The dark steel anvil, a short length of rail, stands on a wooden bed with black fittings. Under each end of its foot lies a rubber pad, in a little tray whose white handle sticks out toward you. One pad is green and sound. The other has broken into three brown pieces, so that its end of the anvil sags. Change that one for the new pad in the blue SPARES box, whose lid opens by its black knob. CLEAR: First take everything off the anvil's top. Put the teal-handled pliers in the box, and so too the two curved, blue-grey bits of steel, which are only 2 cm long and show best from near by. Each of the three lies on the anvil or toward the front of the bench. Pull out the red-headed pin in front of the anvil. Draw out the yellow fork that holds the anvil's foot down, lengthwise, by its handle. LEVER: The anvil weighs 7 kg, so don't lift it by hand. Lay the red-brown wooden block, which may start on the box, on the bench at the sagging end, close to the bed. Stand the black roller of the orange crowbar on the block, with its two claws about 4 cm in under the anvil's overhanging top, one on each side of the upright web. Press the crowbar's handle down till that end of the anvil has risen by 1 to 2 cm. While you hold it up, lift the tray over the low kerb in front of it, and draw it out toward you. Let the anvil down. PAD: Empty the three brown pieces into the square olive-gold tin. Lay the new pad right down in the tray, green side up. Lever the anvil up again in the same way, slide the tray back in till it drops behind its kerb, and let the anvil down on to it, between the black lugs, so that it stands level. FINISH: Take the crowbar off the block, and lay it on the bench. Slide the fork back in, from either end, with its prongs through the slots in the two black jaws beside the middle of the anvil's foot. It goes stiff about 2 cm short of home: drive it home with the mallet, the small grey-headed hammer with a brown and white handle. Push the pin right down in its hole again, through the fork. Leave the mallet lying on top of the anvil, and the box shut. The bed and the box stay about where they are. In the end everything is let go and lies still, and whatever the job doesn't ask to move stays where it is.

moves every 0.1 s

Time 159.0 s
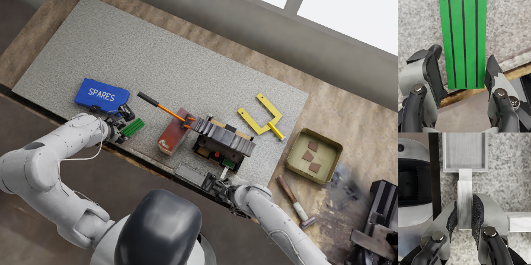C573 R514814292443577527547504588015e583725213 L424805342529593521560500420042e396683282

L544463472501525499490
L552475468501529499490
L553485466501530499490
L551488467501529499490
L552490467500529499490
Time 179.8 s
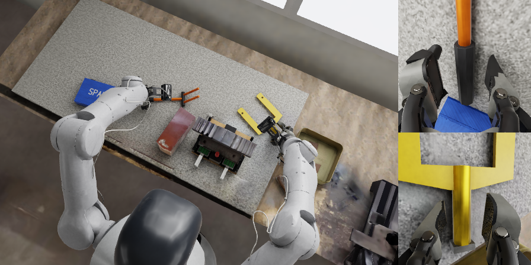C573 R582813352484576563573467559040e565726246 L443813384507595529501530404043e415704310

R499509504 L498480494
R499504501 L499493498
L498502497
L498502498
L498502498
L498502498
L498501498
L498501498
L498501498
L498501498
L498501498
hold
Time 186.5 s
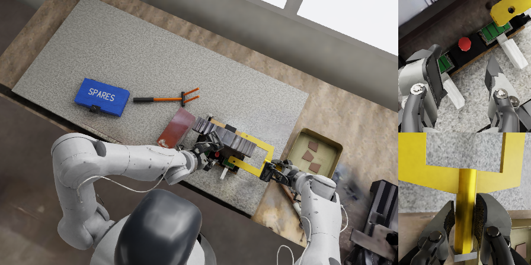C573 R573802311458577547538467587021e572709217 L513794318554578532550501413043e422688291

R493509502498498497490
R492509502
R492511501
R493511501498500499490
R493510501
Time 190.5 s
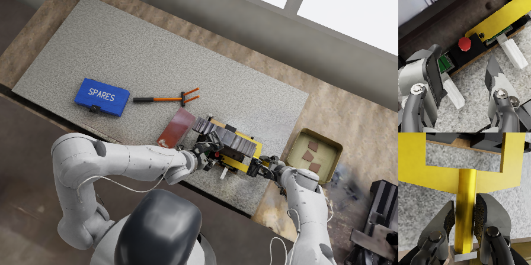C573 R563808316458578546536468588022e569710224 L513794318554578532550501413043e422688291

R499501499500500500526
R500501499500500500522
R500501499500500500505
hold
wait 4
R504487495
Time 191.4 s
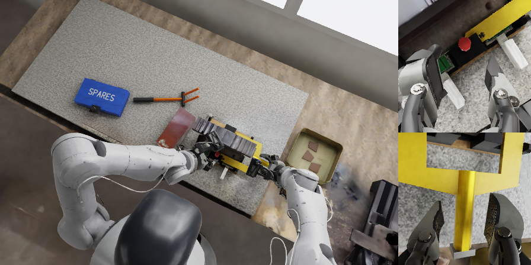C573 R562808316458578546536468588046e569709223 L513794318554578532550501413043e422688291

R507473491
R522477478496509500500
R534491465492517499500
R542506454488523499500
R545511450487526499500
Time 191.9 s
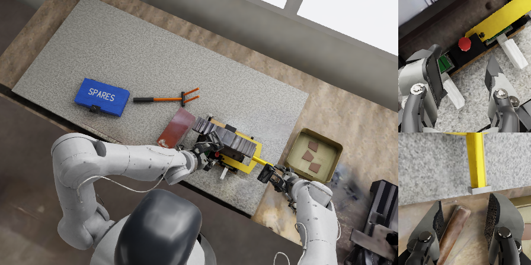C573 R577803300470584544557479579046e567702213 L513794318554578532550501413043e422688291

R546515447487527499500
R546515447487527499500
R542513453487524499500
R538512458488522499500e490493506
R528508470492516499500
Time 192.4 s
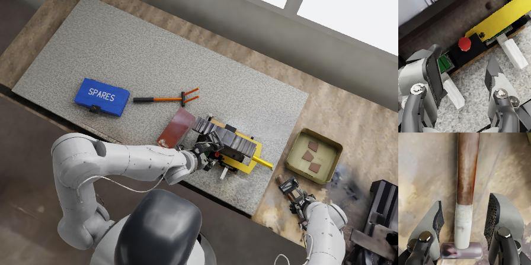C573 R596811277487593535586493551046e564698209 L513794318554578532550501413043e422688291

R521506478494510499500
R511503489497505499500
R505501495
hold
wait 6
R500510500 L505508503
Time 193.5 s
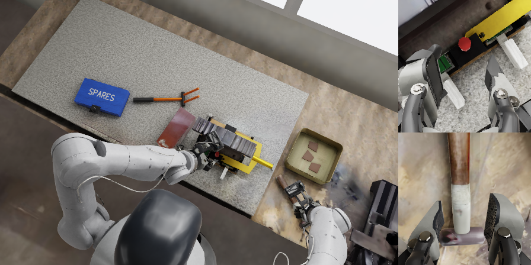C573 R601812273491594532589493545046e563698210 L513794318554577532550501413043e423688291

R499520501500501500500 L511515507
R496525500 L511518507
R495523499 L510517507
R497519499 L509514505
R498516499 L507512505
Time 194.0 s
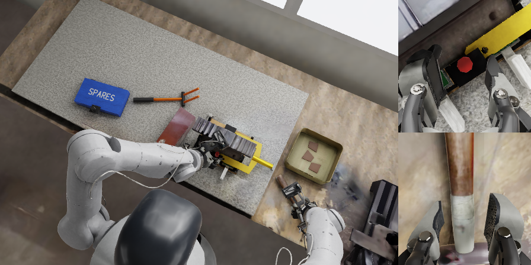C573 R600821272491594532589493544046e566702213 L518801321554577533550501413043e430693295

R498510500 L504507502
R499504501 L501503501
hold
hold
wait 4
R500500500500501500460 L500500500500500499460
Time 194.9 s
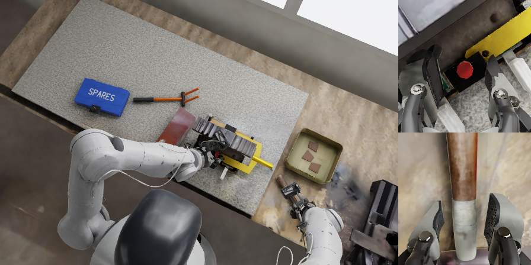C573 R600823272491594532589493545039e567703214 L519803321554577533550501413036e431694296

R500500500500501500460 L500500500500500499460
R500500500500500500467 L499501499500499500471
R500500499500500500474 L499501499500500500485
R500485499500500500474 L499501499499500500485
R500470500500500500474 L499501499499500500485
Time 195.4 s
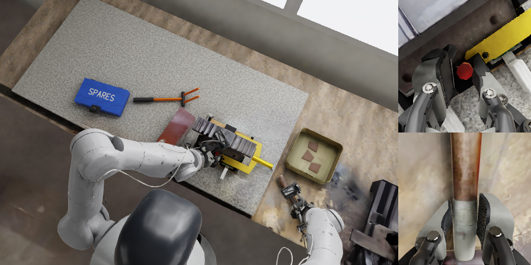C573 R599820272490594531589495544027e566701213 L519802322555577533550501413016e431694296

R502458515505509499490 L499495499
R503454528510517499490 L499490499
R502464537513522499490 L499487499
R501475544515526498490 L499488499
R497484542514526499490 L499493499
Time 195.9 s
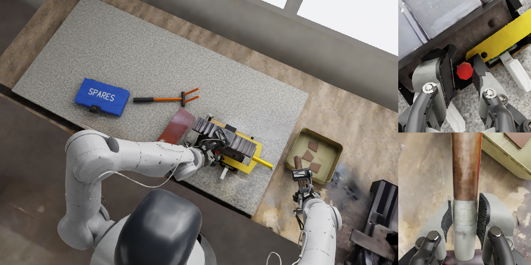C573 R601804288507586551599488506027e559695212 L519798322555577533550501413016e429692294

R496487540513524500490 L499497499
R497489541514524500490
R497489543515526500490
R496492542514524500490
R495495541513522500490
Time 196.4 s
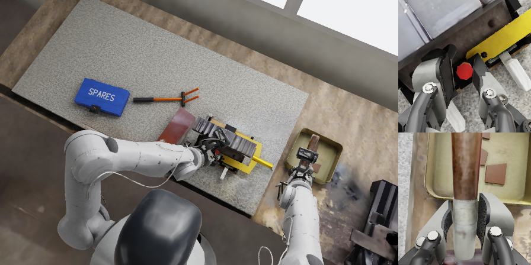C573 R601799307535571561590493457027e558696219 L519798322555577533550501413016e429692294

R498503530507512500490
R499511519502503500490
R503508507
R501502503
R501497502
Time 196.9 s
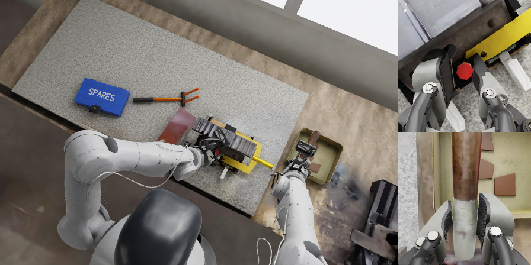C573 R601802314539569561587495451027e559700225 L519798321555577532550501413016e428691294

R501497502
R501497502
R501497502
R500498502
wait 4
R473498516500497498490
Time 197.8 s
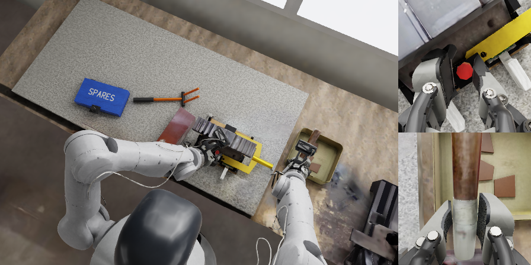C573 R600801315540568561587494450027e559700226 L519798321555577532550501413016e428691294

R445498531498495497490
R452500525498495499490
R480502509
R527501486
R557500471
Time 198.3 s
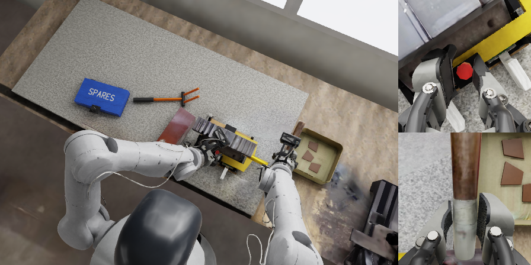C573 R593801319537569563590492456027e555700230 L519798321555577532550501413016e428691294

R551499473
R521498489
R466499517
R433499534
R441501529500496500490
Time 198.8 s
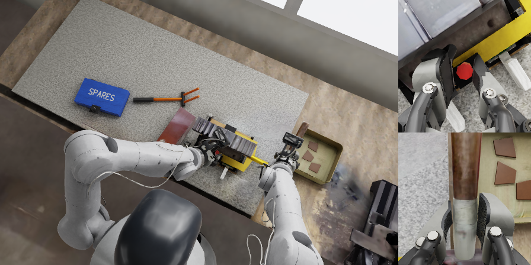C573 R588800322540568562588492453027e555700230 L519798321555577532550501413016e428691294

R477503509500497500490
R515503490
R532503481
R529501483
R512499493
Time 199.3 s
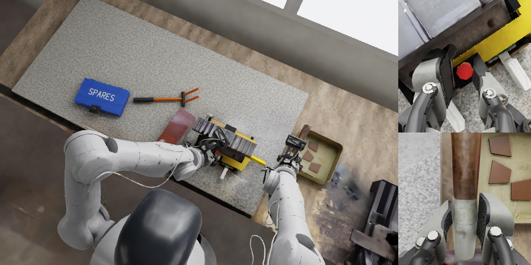C573 R594801319539568562588492454027e557700229 L519798321555577532550501413016e428691294

hold
hold
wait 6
L500502500
L500505500
L501506500
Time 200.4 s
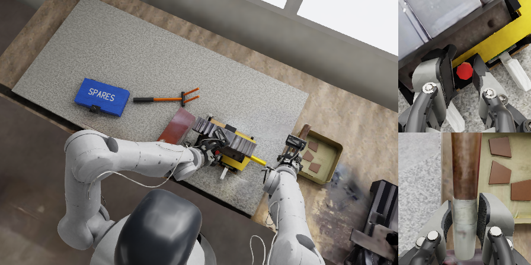C573 R594801319539568562588492454027e557700228 L519798322555577532550500414016e429692294

L500507500
L500507500
L500507500
L500505500
L500505500
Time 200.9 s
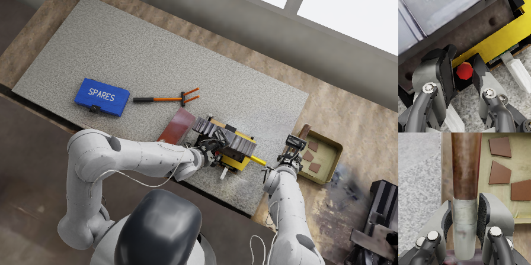C573 R594801319539568562588492454027e557700228 L519800322555577532550500414016e430693295

L500507500
L500508500
L500505500
L500503500
hold
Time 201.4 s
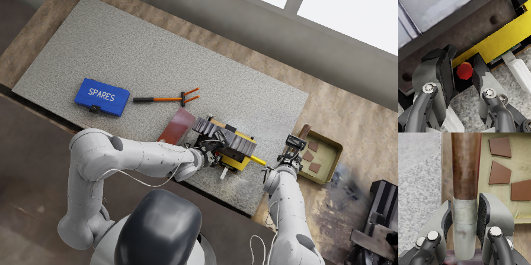C573 R594801319539568562588492454027e556699228 L519802321555577532550500414016e431694296

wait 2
R500486500 L500501500501500501525
R500472500 L500501500501500501525
R492460503499495499490 L501500500500500500520
R484458504497490498490 L502498502
R464463509493477496490 L494488498
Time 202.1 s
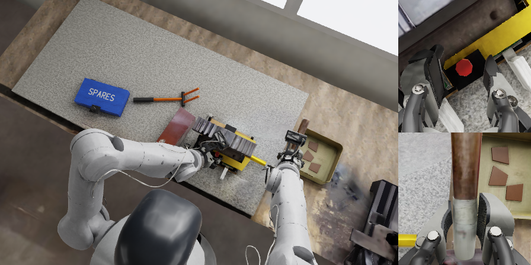C573 R588787320531571563593490466027e551693222 L518803321554578532550501414039e430693295

R447470513489466495490 L487477494
R450479511489469496490 L472471498501499500500
R462484510492476496490 L461471504500497501500
R463489509492477497490 L450474512499495502500
R459490509491475497490 L445475517499495502500
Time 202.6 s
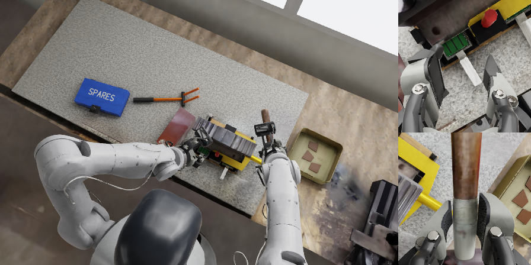C573 R565778325504582558597483519027e545690221 L499792321549581532554500416039e411685288

R458490510491474497490 L443477520499494502500
R458492510491474497490 L443477520499494502500
R461494510492476498490 L450479517499495502500
R463495510493478498490 L457481516500495501500
R453497511490471497490 L470485513500496501500
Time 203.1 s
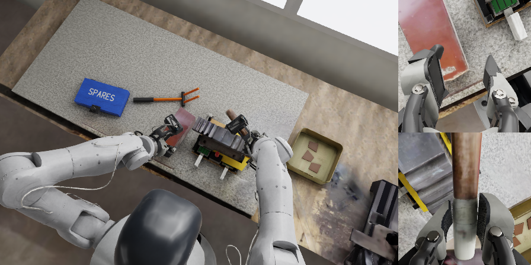C573 R545774329484590541577485563027e542692228 L473784327542585532560500420039e389683277

R441499513487464496490 L479489510
R452507513491473497490 L491492507
R468514510495484498490e503519525 L498495505
R486518503496493499490e512515514 L501498502
R491516502498497502490 L501498502
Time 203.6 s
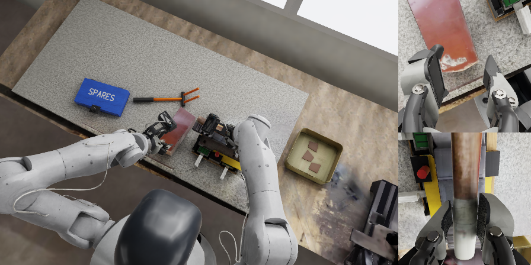C573 R528778334478595523550491586027e541699240 L469782329541585533561500421039e385684275

R498515500 L501498503
R498515500 L501497503
R498511499e510506501 L501497503
R498506498e509505500 L501497503
R498503498 L501498503
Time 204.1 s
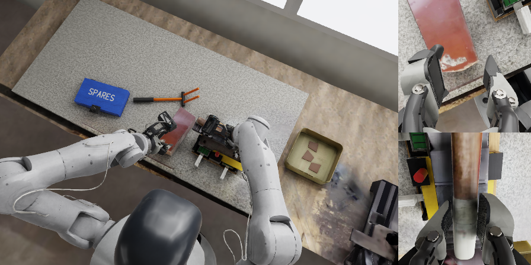C573 R528781334477595522550492586027e544701241 L469782329542585533561500421039e385684274

R499503499 L501498503
R499503499 L501498503
R499502499 L501498503
R499502499 L501498503
R499502499 L501498503
R499502499 L501498503
R499502499 L501499502
R499502499
R499502499
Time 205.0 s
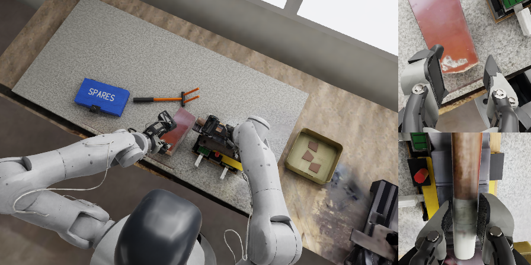C573 R528782334477595522550492586027e544701241 L469781329542585533561501421039e385684275

hold
hold
hold
hold
R500500500500500500526
R500500500500500500526
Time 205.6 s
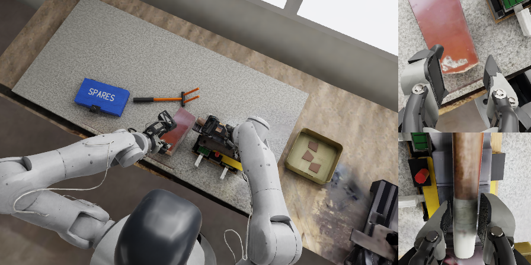C573 R528782334477595522550492586038e544701241 L469781330542584533561501421039e385684275

R500500500500500500522
R500500500500500500505
hold
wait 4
R502486498
R503472496e507496491
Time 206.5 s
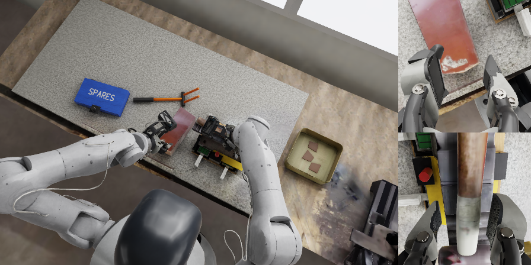C573 R528780332477595521550493586051e545700239 L469781330542584533561501421039e385684275

R515467489503505501500e518491475
R522470479505509504500
R536482463505514506500
R544491455506518507500
R548496450506519508500
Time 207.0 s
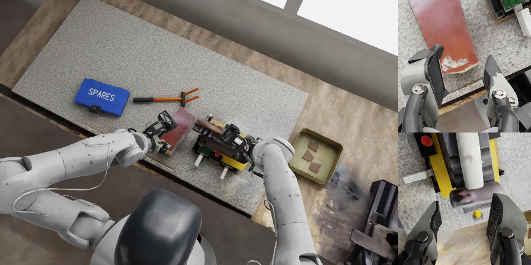C573 R543771318475591534568491573051e557696218 L469781330542584533561501421039e385684275

R545495450507519508500e534508427
R540495456507517507500e528513434
R534496461506514507500
R525497473504510505500
R518498481503507503500
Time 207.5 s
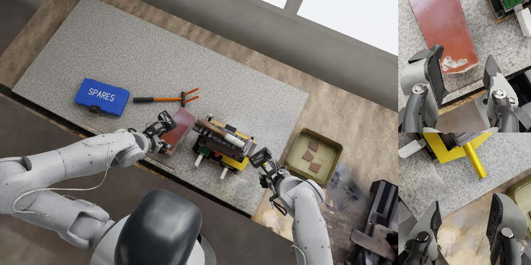C573 R559769299476584548585494553051e568701192 L469781330542584533561501421039e385684275

R509498490501504501500
R504499496
hold
hold
hold
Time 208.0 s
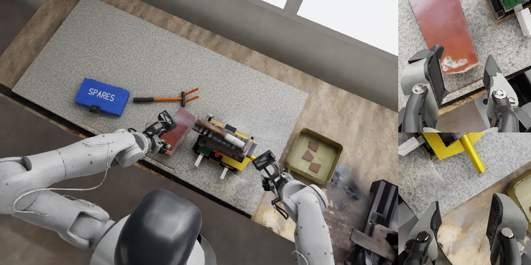C573 R561769298477584549586494551051e568702189 L469781330542584533561501421039e385684275

hold
hold
hold
hold
hold
